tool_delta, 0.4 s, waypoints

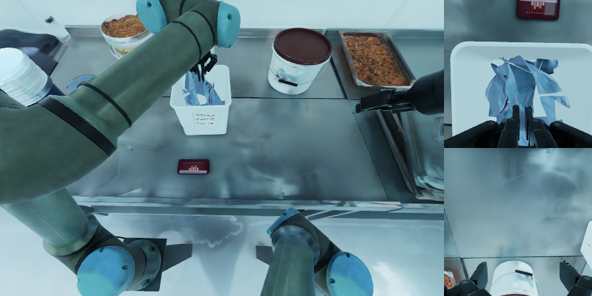R 377 345 289, 0 89 46, -100 0 0, 87. L -83 474 557, 0 100 0, -100 0 -3, 9. Camera 766, -1 89 46, 100 1 0

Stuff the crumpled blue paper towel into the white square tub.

R500500500500500500501 L501497506500500500492
